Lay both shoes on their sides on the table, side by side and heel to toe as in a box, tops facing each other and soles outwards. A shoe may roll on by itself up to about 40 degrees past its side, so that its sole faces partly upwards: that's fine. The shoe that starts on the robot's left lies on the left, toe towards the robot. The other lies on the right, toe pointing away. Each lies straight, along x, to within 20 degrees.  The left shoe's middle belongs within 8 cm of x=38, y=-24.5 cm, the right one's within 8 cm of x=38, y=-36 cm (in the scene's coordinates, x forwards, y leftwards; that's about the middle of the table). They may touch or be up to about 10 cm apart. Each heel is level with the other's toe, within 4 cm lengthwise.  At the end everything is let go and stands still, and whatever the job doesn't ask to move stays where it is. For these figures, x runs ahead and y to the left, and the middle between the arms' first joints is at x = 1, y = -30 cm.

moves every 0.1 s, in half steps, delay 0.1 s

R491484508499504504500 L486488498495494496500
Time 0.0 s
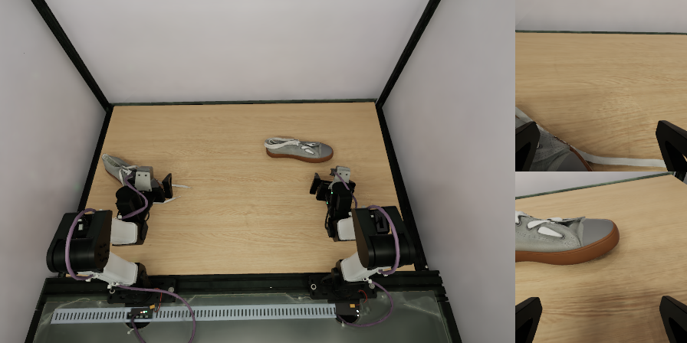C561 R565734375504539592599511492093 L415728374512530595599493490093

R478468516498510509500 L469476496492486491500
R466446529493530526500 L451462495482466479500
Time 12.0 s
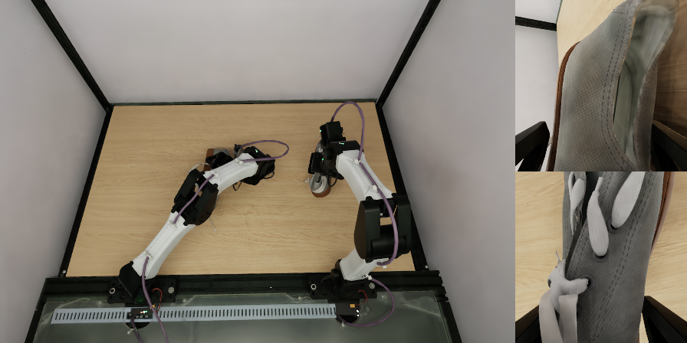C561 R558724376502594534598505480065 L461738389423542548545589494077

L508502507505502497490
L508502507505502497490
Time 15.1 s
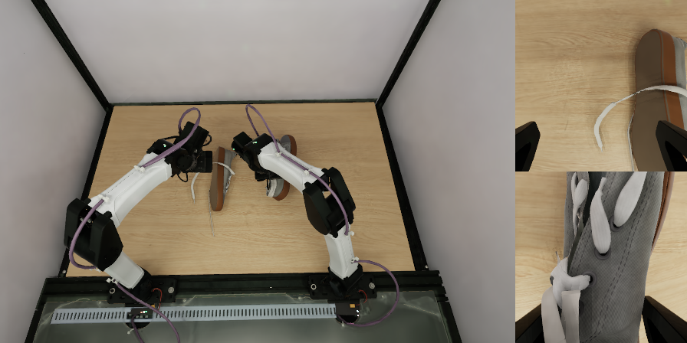C561 R519726374540586531592461491064 L445710375493586550600506504093

R506520460487504438490 L449486482501516450500
R510524461488504450490 L473490482500518460500
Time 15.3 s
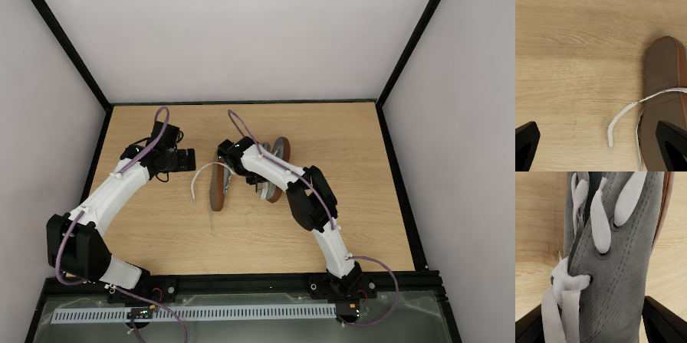C561 R514728373549582531587451491064 L436709375504586551600492505093

R526530461487504457490 L499490483500516473500
R533532465486504461490 L509490481499514480500
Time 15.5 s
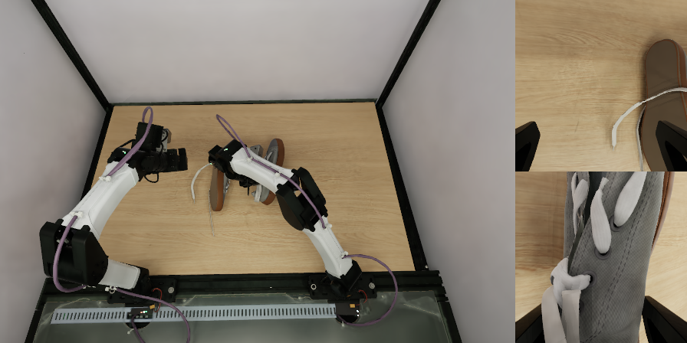C561 R509730371552579531585448491064 L433709375512585551599485503093

R541526475488504465490 L510490482498510487500
R544528477485504468490 L506490481498506490500
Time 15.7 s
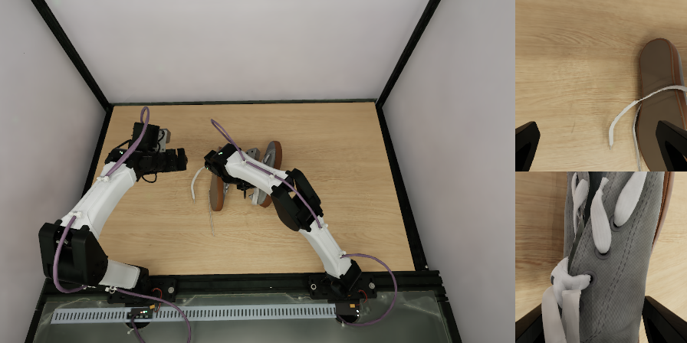C561 R508731370554578531583446490064 L434709375516585551598481501093

R545526479485502468490 L502490483498504493500
R545526479484500470490 L500490482498502493500
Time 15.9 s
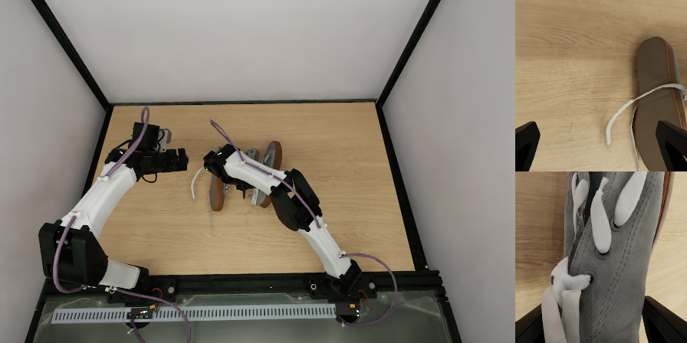C561 R508731370555577531583445489064 L434709375518584551598480499093

R545524479484500470490 L499492483
R547524480484500470490 L498498485
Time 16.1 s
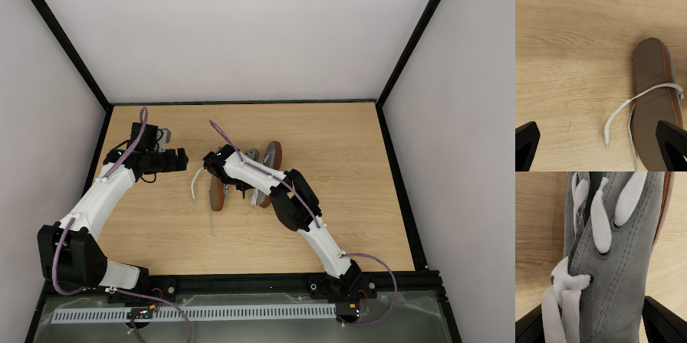C561 R508731370555577532583445489064 L434708374519584551598479498093

R547524480484500470490 L499506489
R547524480484500470490 L498510490494500500500
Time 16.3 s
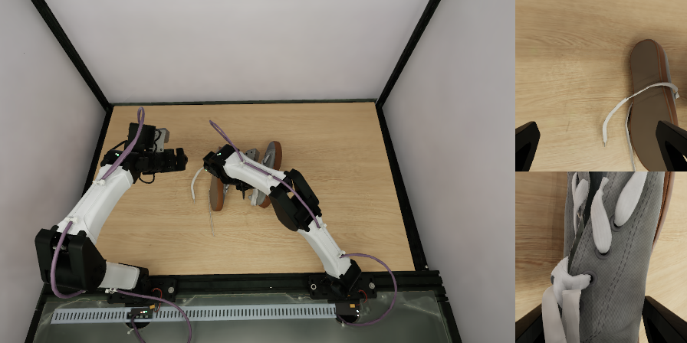C561 R508731370555577532583445489064 L434707374520583552597477498093

R545522479483502471490 L500508494
R543518479484502476490 L500506497
